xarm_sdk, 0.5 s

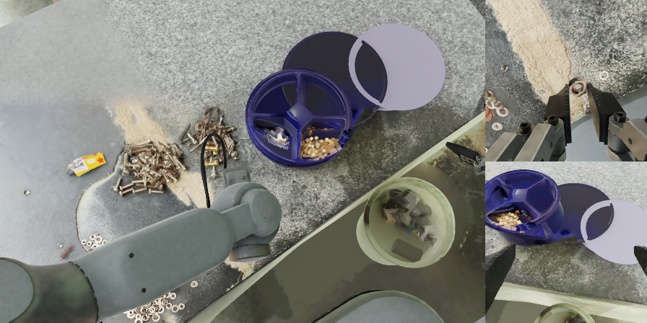R 295 -331 245, 77 20 -60, 25 -97 0, 100. L 328 76 54, 0 0 -100, -37 -93 0, 16. Camera 217 141 1009, 25 -14 -96, -48 -88 0
right.set_servo_cartesian([295.3, -331.4, 244.6, -180.0, -53.2, 14.4])
right.set_gripper_position(850)
left.set_servo_cartesian([327.7, 75.7, 54.2, 180.0, 0.1, -21.8])
left.set_gripper_position(132)

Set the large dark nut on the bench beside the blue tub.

left.set_servo_cartesian([332.3, 20.8, 46.6, 180.0, 0.3, -20.4])
left.set_gripper_position(0)
